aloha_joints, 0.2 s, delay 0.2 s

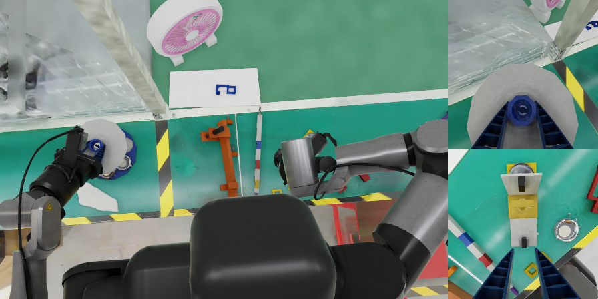R joints -67 -62 95 -129 133 -75 -130, 239 -198 73, 12 -12 -98, -69 -72 0, 30. L joints 21 41 13 -118 -116 -51 -62, 340 339 123, 65 -28 -70, -39 -92 1, 36. Camera 129 3 1147, 17 -1 -99, -8 -100 0
[0.358, 0.710, 0.232, -2.060, -2.020, -0.889, -1.076, 0.36, -1.169, -1.081, 1.651, -2.258, 2.319, -1.314, -2.277, 0.30]

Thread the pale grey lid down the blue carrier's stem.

[0.355, 0.699, 0.219, -2.040, -2.021, -0.874, -1.057, 0.00, -1.169, -1.081, 1.651, -2.258, 2.319, -1.314, -2.277, 0.30]
